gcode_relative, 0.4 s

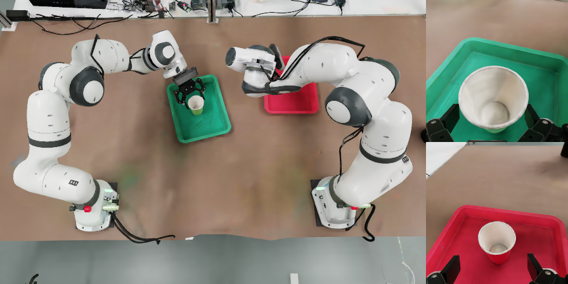R 526 -319 145, 19 -72 -66, -97 -24 -3, 88. L 422 84 57, -63 -39 -67, -54 84 2, 87. Camera -177 -13 1245, 32 1 -95, 0 -100 -2

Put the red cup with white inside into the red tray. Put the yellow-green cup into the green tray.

T1 G91 G1 X-0.2 Y-0.1 Z-1.1
T2 G91 G1 X29.3 Y22.8 Z58.4 A0.0 B0.0 C0.0 S87.3
